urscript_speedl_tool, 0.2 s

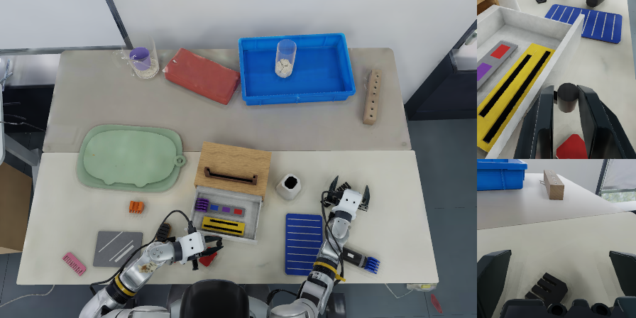R 325 1051 320, 37 17 91, 93 -6 -36, 82. L -59 994 137, 88 42 23, 25 1 -97, 16. Camera 1085, -1 94 35, 100 1 0

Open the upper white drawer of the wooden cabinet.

speedl(in_tool([0.012, 0.002, -0.002, 0.00, 0.00, 0.00]), a=5) # right
rq_move(12) # right
speedl(in_tool([0.000, -0.002, 0.001, 0.02, 0.00, 0.01]), a=5) # left
rq_move(214) # left
